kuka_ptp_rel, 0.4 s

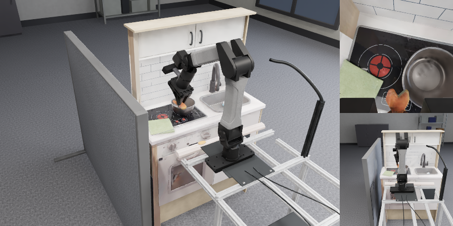R joints 2 91 63 -35 -6 -9, 338 24 94, 44 12 -89, 22 -98 -2, 16. Camera -691 665 801, 74 -42 -53, -49 -87 1

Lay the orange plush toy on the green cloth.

PTP_REL {A1 9.54, A2 2.79, A3 0.75, A4 -0.23, A5 4.09, A6 8.14}
GRIP(10.1)
